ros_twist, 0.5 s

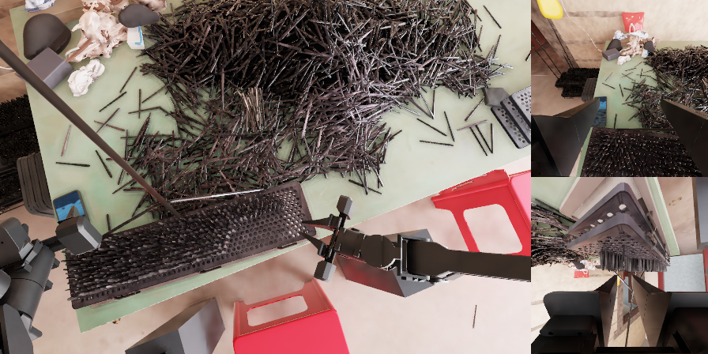R 186 -90 139, 61 68 -41, -75 67 -1, 21. L 355 356 303, 80 -2 -61, -1 -100 2, 86. Camera 165 17 844, 23 -9 -97, -35 -94 0

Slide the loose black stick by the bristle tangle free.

right_twist: {linear: {x: -0.005, y: -0.005, z: 0.052}, angular: {x: 0.00, y: 0.00, z: 0.00}}
right_gripper: {position: 0.021}
left_twist: {linear: {x: 0.000, y: 0.000, z: 0.000}, angular: {x: 0.00, y: 0.00, z: 0.00}}
left_gripper: {position: 0.086}
